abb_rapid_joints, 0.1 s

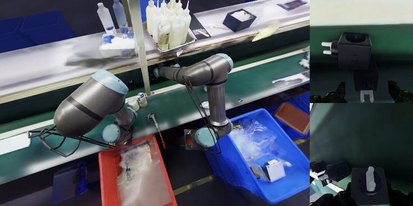R joints -59 -133 -86 -50 140 -157, 563 112 63, -38 66 -65, -2 -70 -71, 58. L joints -31 -83 -152 -8 70 34, 388 510 88, 51 19 -84, -34 94 0, 80. Camera -67 4 873, 41 4 -91, 4 -100 -2
T_ROB_R: MoveAbsJ [-59.4,-132.7,-86.2,-50.0,139.9,-156.9], vmax, fine, tool0;
T_ROB_R: g_MoveTo 58.4;
T_ROB_L: MoveAbsJ [-31.1,-83.4,-151.7,-8.3,69.8,34.0], vmax, fine, tool0;
T_ROB_L: g_MoveTo 79.9;

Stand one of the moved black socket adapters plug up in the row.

T_ROB_R: MoveAbsJ [-60.1,-131.9,-87.0,-49.1,138.5,-174.0], vmax, fine, tool0;
T_ROB_R: g_MoveTo 18.7;
T_ROB_L: g_MoveTo 80.3;
